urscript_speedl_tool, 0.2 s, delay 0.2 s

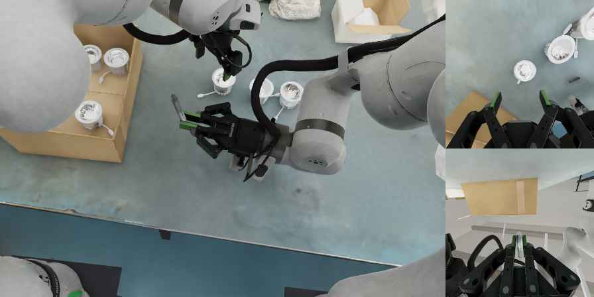R -22 693 384, -97 -3 22, -22 0 -97, 15. L 36 741 568, -2 100 -1, 72 0 -70, 85. Camera 850, 7 91 42, 100 -8 0

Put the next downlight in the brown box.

speedl(in_tool([0.000, 0.000, 0.000, 0.00, 0.00, 0.00]), a=5) # right
rq_move(255) # right
speedl(in_tool([0.022, 0.012, 0.013, 0.00, 0.00, 0.00]), a=5) # left
rq_move(2) # left
